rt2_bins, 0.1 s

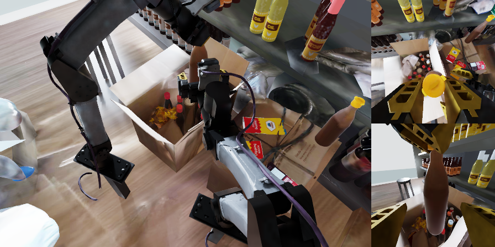R 288 -12 621, 82 57 -1, 57 -82 0, 93. L 336 14 714, 56 -36 -75, -54 -84 -1, 29. Camera -202 -189 1094, 53 24 -82, 42 -91 0

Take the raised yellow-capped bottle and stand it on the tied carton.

0 128 128 129 129 127 128 0 128 128 128 129 128 128 255
